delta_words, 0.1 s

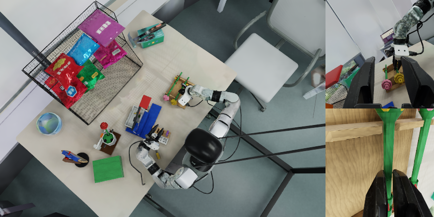R 113 1287 489, -48 83 29, -71 -56 43, 9. L -12 1154 235, 58 -25 78, 76 51 -40, 29. Camera 1331, 0 96 28, 100 0 0

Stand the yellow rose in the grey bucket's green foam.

R left 1 up 7 near 2 tipaway 0 close 9 L right 0 tipaway 0 open 1
